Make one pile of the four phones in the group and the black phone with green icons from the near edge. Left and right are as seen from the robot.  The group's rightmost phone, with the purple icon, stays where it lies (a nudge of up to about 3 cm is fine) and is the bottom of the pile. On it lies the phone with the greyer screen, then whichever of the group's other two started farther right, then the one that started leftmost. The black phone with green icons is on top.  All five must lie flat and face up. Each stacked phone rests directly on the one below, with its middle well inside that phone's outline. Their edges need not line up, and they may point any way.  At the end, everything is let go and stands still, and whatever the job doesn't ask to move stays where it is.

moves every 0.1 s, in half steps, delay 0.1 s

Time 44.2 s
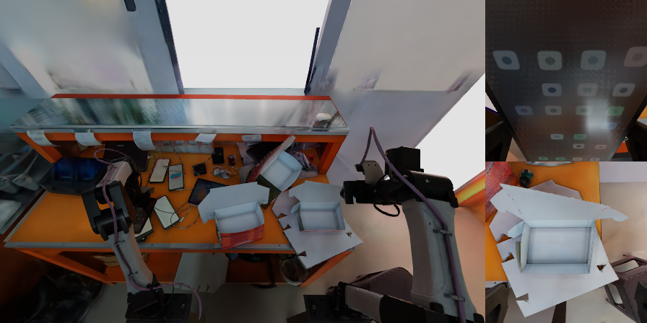C548 R594637336500587550600500499090 L386698348497595469599498487083

L484510502
L484504500
L486504499
L486504499
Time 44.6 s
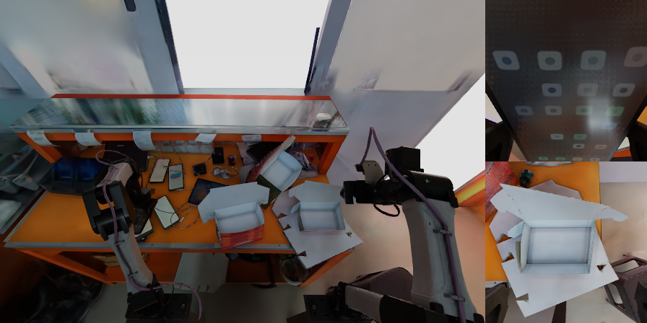C548 R594637336500587550600500499090 L385699348497595469599499486083

L486502497
L488502497
L490502497
hold
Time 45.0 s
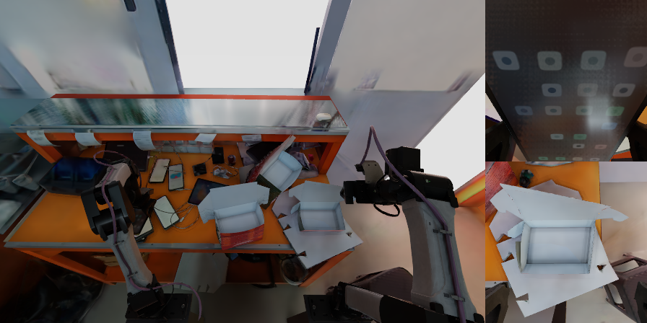C548 R594637336500587550600500499090 L384700348497595470599499486083

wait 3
L502502500
L502504500
L502504500500500500514
L502504500500500500508
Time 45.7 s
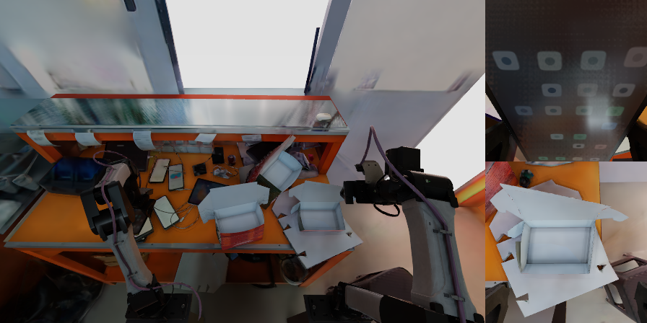C548 R594637336500587550600500499090 L383700348496595470599499486083

L502504500500500500506
L502504502
L504504502
L504502504
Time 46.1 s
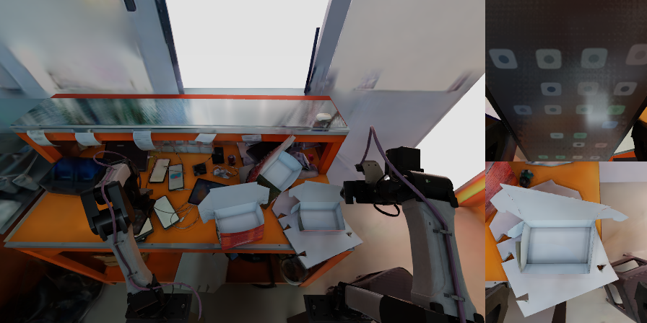C548 R594637336500587550600500499090 L383700347496595469599500486089

L503482506
L505460509
L511428511510498499500
L517400512518498498500
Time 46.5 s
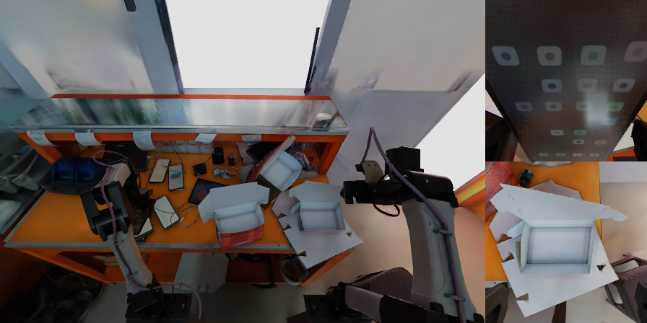C548 R594637336500587550600500499090 L383698348496595470599500486089

L530392503533494495500
L538382502547494494500
L546386498555492493500
L550400505559492491500
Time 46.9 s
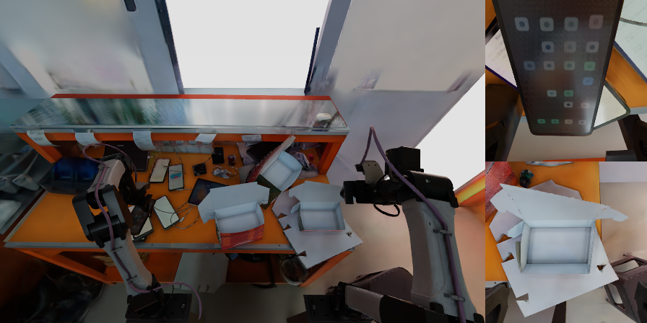C548 R594637336500587550600500499090 L386686347497598481599500487089

L547420510555492491500
L545430514549492493500
L530450519537494495500
L518464522526496496500
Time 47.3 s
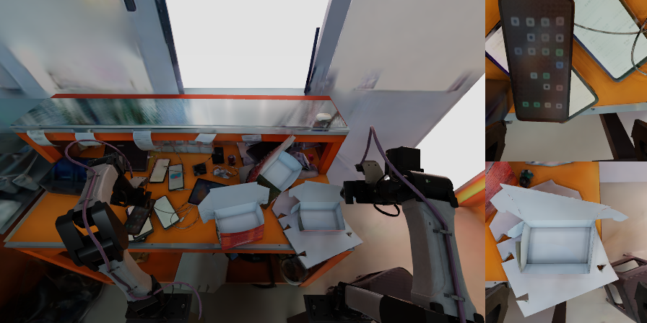C548 R594637336500587550600500499090 L393675345500600502600500490089

L510478521518496498500
L506484517514496497500
L507484515512498497500
L507482513512498499500
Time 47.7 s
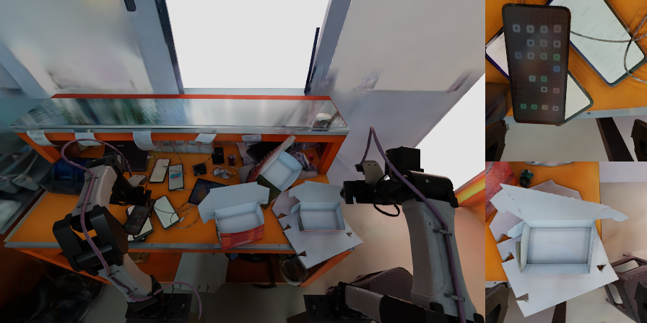C548 R594637336500587550600500499090 L394674346501600506600499492089

L507482511512498499500
L503484508510498501500
L502488504
L500496502
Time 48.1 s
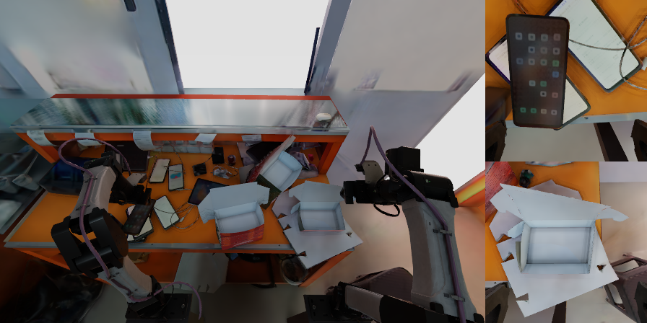C548 R594637336500587550600500499090 L394672347501599511600499493089

hold
hold
hold
hold
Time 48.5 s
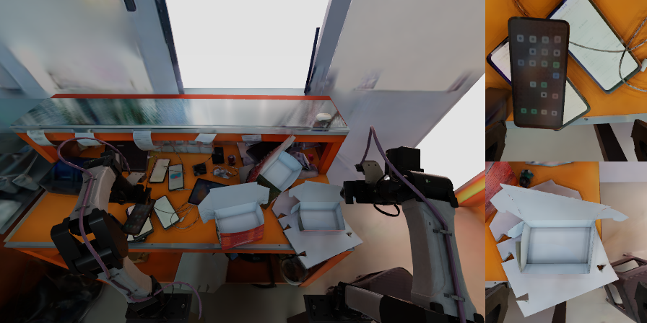C548 R594637336500587550600500499090 L394671347501599512600500493089

hold
hold
hold
hold
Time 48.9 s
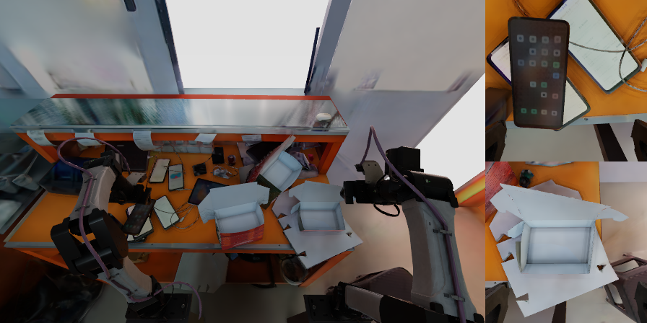C548 R594637336500587550600500499090 L394671347501599512600500493089

hold
hold
hold
hold
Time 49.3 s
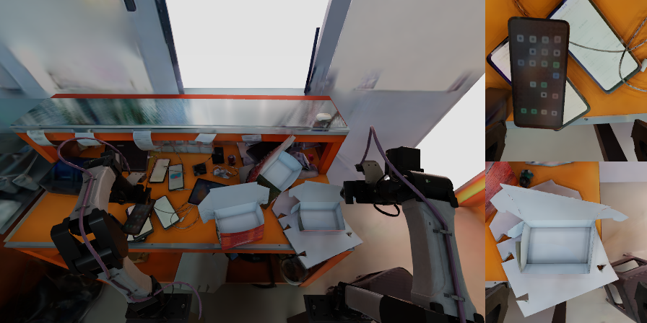C548 R594637336500587550600500499090 L394671347501599512600500493089

done
